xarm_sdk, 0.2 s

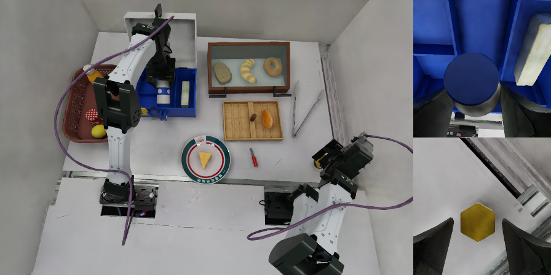R 162 -445 71, 52 -50 -69, -69 -72 0, 66. L 439 213 96, 10 2 -100, 6 -100 -1, 52. Camera -26 25 839, 31 0 -95, 5 -100 2
right.set_servo_cartesian([162.3, -444.9, 70.9, -179.8, -46.5, -43.9])
right.set_gripper_position(650)
left.set_servo_cartesian([439.3, 213.2, 96.4, -179.3, -5.6, 3.1])
left.set_gripper_position(509)

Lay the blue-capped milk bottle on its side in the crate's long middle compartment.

right.set_servo_cartesian([166.5, -447.1, 59.9, -179.9, -47.0, -43.8])
left.set_servo_cartesian([443.6, 211.1, 64.6, -180.2, -4.9, 2.9])
left.set_gripper_position(111)
